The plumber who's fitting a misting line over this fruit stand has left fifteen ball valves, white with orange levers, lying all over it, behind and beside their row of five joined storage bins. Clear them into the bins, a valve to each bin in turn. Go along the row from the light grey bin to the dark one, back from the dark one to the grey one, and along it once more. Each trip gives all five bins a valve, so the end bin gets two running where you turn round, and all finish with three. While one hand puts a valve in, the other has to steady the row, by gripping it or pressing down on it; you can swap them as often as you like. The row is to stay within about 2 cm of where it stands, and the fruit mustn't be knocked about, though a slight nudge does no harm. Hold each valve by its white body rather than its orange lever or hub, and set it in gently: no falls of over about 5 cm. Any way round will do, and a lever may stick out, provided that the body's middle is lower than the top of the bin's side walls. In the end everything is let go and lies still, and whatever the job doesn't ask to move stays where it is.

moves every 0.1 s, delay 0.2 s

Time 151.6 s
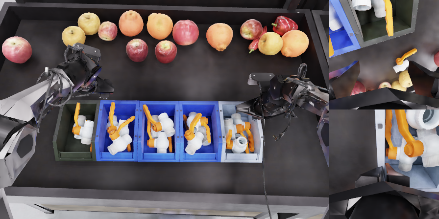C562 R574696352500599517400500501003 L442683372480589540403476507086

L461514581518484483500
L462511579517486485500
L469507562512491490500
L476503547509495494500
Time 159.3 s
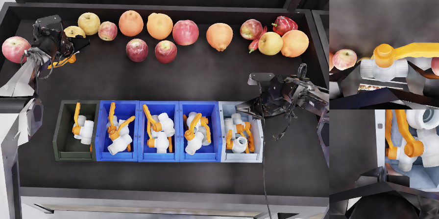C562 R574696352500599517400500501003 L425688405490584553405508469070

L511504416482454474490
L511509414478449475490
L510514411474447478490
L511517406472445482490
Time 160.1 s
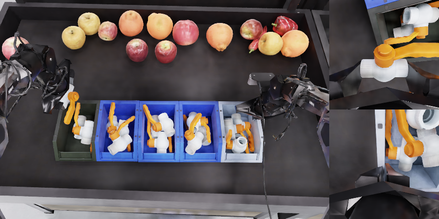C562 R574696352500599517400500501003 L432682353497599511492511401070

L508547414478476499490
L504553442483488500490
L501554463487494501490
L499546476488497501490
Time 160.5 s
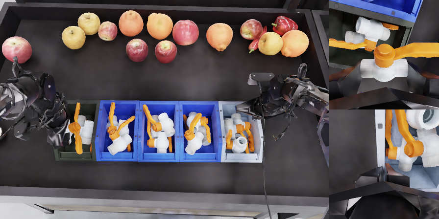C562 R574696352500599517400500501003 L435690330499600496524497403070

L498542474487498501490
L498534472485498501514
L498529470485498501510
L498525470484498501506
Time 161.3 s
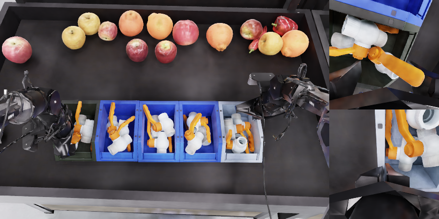C562 R574696352500599517400500501003 L435697330499600499526499403080

L485476456484507499500
R500500500500500500535 L481479454487525498500
R500500500500500500535 L481488453488541498500
R498498503501505501523 L485497458490553498507
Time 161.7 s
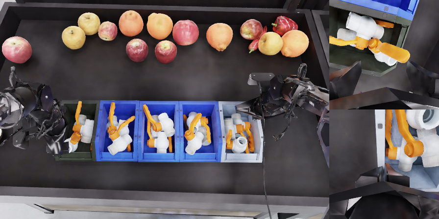C562 R574696351501599516400502496013 L432685327499600501517501401080

R496493511505509503505 L488501463492558499507
R496485510504509503500 L489503466493558500500
R497477508504508502500 L490504468493558500500
R501465497503508502500 L490505470493558501500
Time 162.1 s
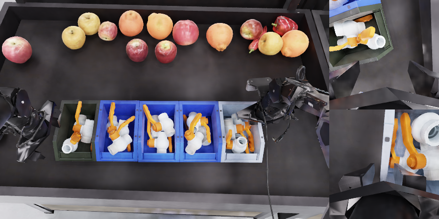C562 R575698348502599512400503493036 L427677321500600508455507411086

R505455488503508503500 L491505469493558502500
R512454471504508503540 L492504469493556503500
R518457458504508503540 L492503469493554502500
R522459452505508504535 L493505471492542501500
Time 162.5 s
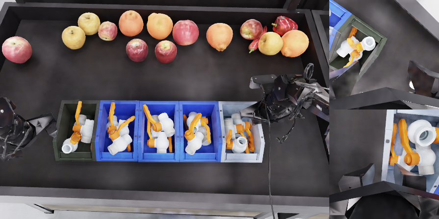C562 R576687343503599512400504493051 L423671316501599516410508458086

R523460451506508505516 L495507474490532500500
R521462454506508505505 L500514479488517498500
R519465457505508505500 L503519482487508496500
R513473469504508505500 L505522485487502495500
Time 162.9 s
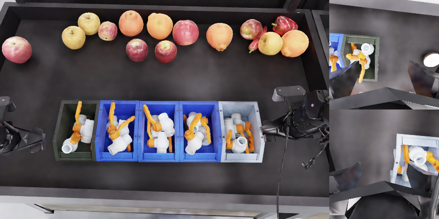C562 R585674324502599516400503494086 L419665312502598520400502498086

R509480479503508505500 L505523486486500495500
R503489492502507505500 L506523486486499495500
R499495501502507505500 L506523486486499495500
R497498506502507505500 L505523487486499495500
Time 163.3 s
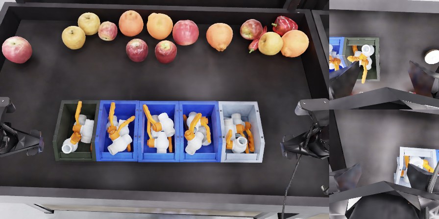C562 R590666313501598518400503494086 L419665312502598521400502500086

R497499507502508504500 L505523486486499495500
R497499507502508504500 L506523486486499495500
R497499507501508504500 L506523487486499495500
R497499508501508504500 L506523487486499495500
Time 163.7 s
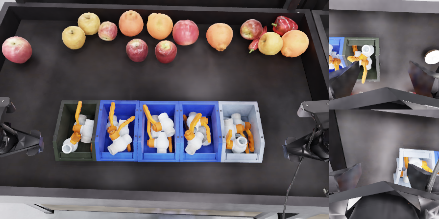C562 R589666312501598518400502493086 L419665312502598520400502500086

R497499508502508504500 L506523487486499495500
R497498509502508504500 L506523487486499495500
R497499509502508504500 L506523487486499495500
R497498509502508504500 L504521489488500496500
R497498509502508504500 L503517491491500497500
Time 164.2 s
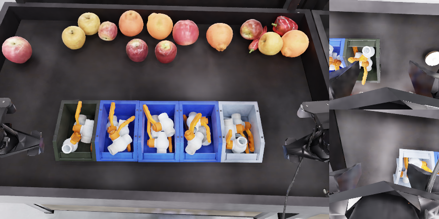C562 R589666312501598518400502493086 L420666310504599517400504500086

R497499509502508504500 L502511494494500498500
R498499509502508504500 L501509495495500499500
R497498509502508504500 L501509495495500499500
R497498509502508504500 L501509496495500499500
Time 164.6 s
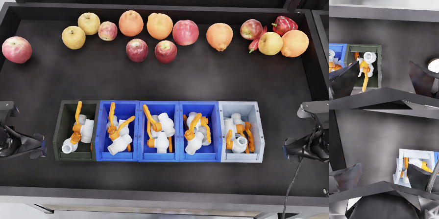C562 R589666312501598518400502493086 L420668309505599513400506499086

R498499509502508504500 L501509496495500499500
R498499509502508504500 L501509495495500499500
R498498509502508504500 L501508495495500499500
R498498509502508504500 L501508496495500499500
R498498509502508504500 L501508496495500499500
R498498509502508504500 L501508496495500499500
R498499509502508504500 L501508496496500499500
R498499508502507503500 L501508496496500499500
R499499507501505502500 L501506497496500499500
R499500506501504502500 L501506497497500499500
R499500506501504502500 L501506497497500499500
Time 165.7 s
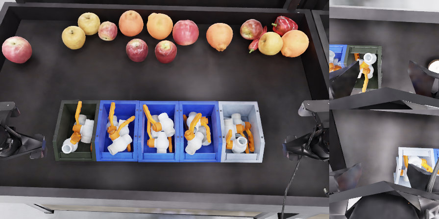C562 R589666313500598519400500497086 L420669309506599512400506499086

R499500505501503502500 L500505497
R499500505501503502500 L500505497497500499500
R500500505501503501500 L501505497497500499500
R500500505501503501500 L501505497497500499500
R500501505501503501500 L501505497
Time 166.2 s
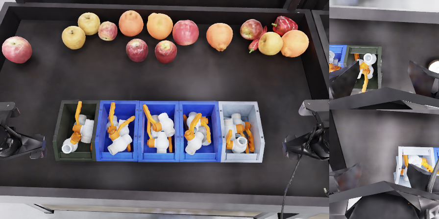C562 R589666313499598519400500498086 L420669309506599511400506499086

R500500505501503501500 L501505497
R500500505501503501500 L501505497
R500501505501503501500 L501505497
R500500505501503501500 L501504498
R500500505501503501500 L500503498
R500501505501503501500 L500502499
R500500505501503501500
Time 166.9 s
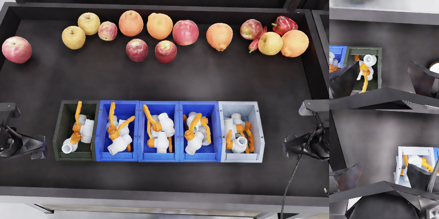C562 R589666313499598519400500498086 L420670309506599510400506499086

done
